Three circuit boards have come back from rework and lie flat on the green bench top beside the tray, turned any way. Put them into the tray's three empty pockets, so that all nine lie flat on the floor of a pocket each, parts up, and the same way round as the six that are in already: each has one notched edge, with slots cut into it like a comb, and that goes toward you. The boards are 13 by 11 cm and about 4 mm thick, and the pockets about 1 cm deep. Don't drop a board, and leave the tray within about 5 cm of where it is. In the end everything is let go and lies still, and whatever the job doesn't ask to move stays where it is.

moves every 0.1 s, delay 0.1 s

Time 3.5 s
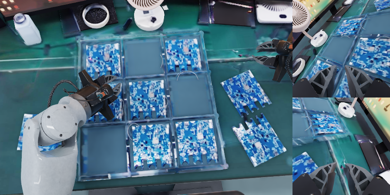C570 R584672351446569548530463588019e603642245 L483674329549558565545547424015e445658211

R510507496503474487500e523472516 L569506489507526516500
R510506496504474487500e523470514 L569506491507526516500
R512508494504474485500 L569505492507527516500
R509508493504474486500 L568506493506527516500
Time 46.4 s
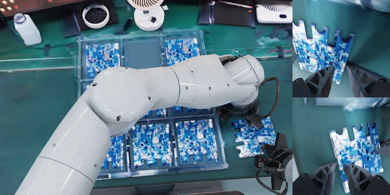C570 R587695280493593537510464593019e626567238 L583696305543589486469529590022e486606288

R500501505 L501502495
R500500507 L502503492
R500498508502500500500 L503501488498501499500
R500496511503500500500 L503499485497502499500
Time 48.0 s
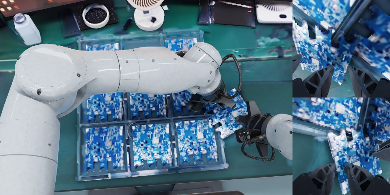C570 R568687300480593530473465590020e628581240 L556688320544589504436529571025e456600295

R463493548504482502500 L466497514497484498500
R459493549504481503500 L464497516497483498500
R454491553504481504500 L462496520498481498500
R452491553503480504500 L461497520498481498500
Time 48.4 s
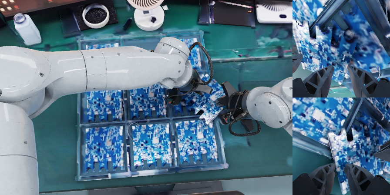C570 R555688315473593524449465579020e625608245 L538688330542589515419529551025e441600293

R450492553503479504500 L462497520498481498500e468507490
R449491552503478504500 L464496520499481498500e471508489
R449492549503479503500 L466497519498481497500
R448492549502479503500 L468497519498481497500
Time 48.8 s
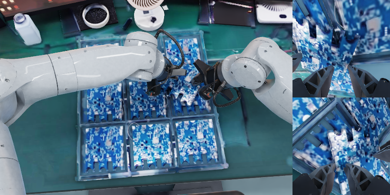C570 R538687332466593514428464560020e609627262 L518687343535589528407528524025e429601289

R447492547502479504500 L470497519499482497500
R447491546502479504500 L471497519499483497500
R448492542501480503500 L475498517498484496500
R449492539501482503500 L478499517499485496500
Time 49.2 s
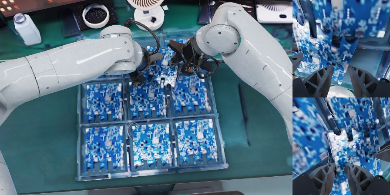C570 R522688349462593504414464536021e590628280 L499687353525589537404528497026e422602285

R455493531501486504500 L486500513499488497500e495509495
R460494524501488504500 L492500509499491497500e498510497
R469494515501492504500e474482519 L502499505500495496500
R473493508501495504500e483484513 L506498502500498497500
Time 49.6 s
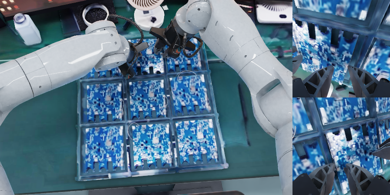C570 R511688361463593498409464520021e573623292 L488688359518589541407529479026e419604283

R480493502500496504500 L512497498500501497500
R482493499500497505500 L514496497500502497500
R483494498500498505500 L515496496500502497500
R483494497500499505500 L515496496500502497500
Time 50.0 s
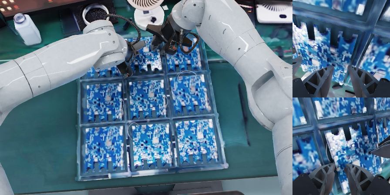C570 R509688363463593497408464518021e570620295 L487689360517589542407528477026e419604283

R484494497500499504500 L515496496500502496500
R484494497500498504500 L516496496500503496500
R484494497500498504500 L516496496500503496500
R484494497500498504500 L516496496500503497500
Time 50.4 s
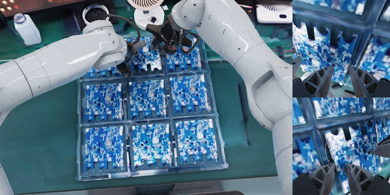C570 R509688363463593497409464518021e570620295 L486689360517589542407529476026e419604283

R484494497500498504500 L516496496500503497500
R484495496500499504500 L516497496500503497500
R484496496500500504500 L517497497500504497500
R485499495500500504500 L517500497500505497500
R486501495500500504500 L518502497500505496500
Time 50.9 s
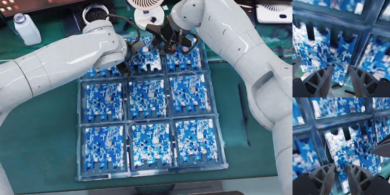C570 R509688363463593498409464519021e570620295 L486689360517589542407528477026e419605283

R485503496500499505500 L518503496500504496500
R485503497500499505500 L517504496500503497500
R485502496499499504500e498496503 L518502495500503497500
R484500496499498504500e498495503 L517501496500503496500
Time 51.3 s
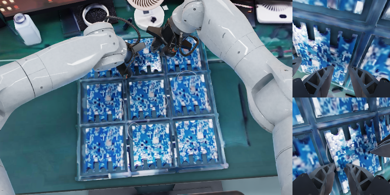C570 R509691362462593498409463520021e570621294 L486692360517589541407528478026e420605283

R491498498500498503500 L512499498500502497500
R496498499500499502500 L506498498
R501499499500500501500 L501499499500501499500
R506500500500500500500 L495500500500500500500
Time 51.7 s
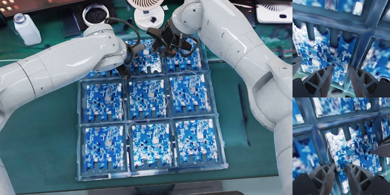C570 R509692362462593498409463520021e571620295 L486693360519589541407529479025e419606283

R507499500 L495498500
R507498500 L494497500
R504498500 L496497500
R503500500e504495502 L497499500
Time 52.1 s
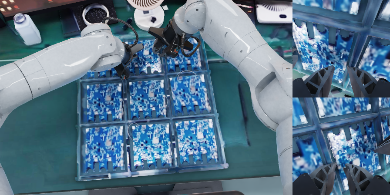C570 R510691362462592498409463520019e572619294 L486692360519589541407529479023e419605282

R502500500e503495502 L498500500
R504500501 L498500500
R503500501 L498500500
R502501500 L498500500
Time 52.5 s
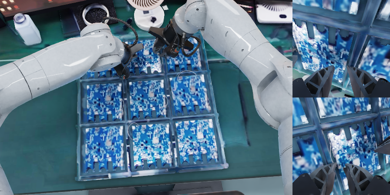C570 R510691362462592498409463520019e573618295 L485692360519589541407529479023e418605282

R502501500
R502501500
R502501500
R503497500 L498497500
R504493500 L497493500
R504483501 L497483501
R502475501 L498475501
R504466501 L501465500
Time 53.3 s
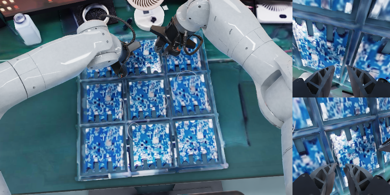C570 R512687362462593497409464520019e575617295 L483688360518590541407528478022e416603281

R507461500 L499460498
R515463498501500500540 L491462496501501499540
R520467495501500500540 L484467493501501499540
R525478493501501500540e529482493 L480478491501500499540e479496483
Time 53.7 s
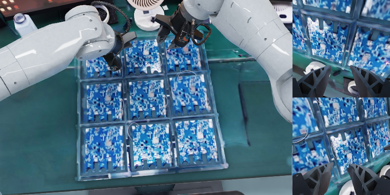C570 R516674361462593497409464520041e581612295 L479674358518590541407528478045e411598279

R524486493501500500527e528482492 L482485491501500499524e481499483
R521495495501500498515 L488494492500501499512
R512498497501500500505 L494498494
R505500498 L500499498
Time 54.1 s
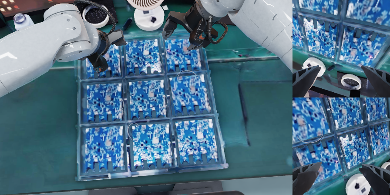C570 R524669359462593498409463520077e590607293 L472670354518590541407528478078e405596273

R503501499 L502499499
L503499500
L503499500
L504499500
L504499500
L504499500
L504499500
L504499500
L503499500
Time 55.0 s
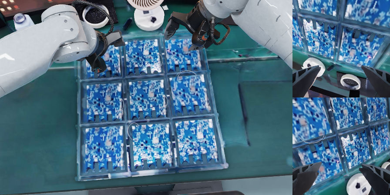C570 R525669358462592498409463520077e591607292 L471670354518589541407529479078e404596272

L502500500
hold
hold
hold
